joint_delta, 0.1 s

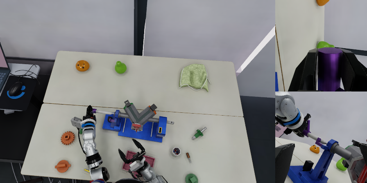R joints -10 -12 37 -1 -20 -31 -7, 253 44 150, 66 66 37, 50 -75 43, 81. L joints -43 7 33 7 -80 13 39, 438 252 136, 94 18 -30, 31 -1 95, 22. Camera 39 -18 1109, 47 3 -88, 6 -100 0

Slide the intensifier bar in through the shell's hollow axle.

R500500500500500500500501 L503484485481520489511478
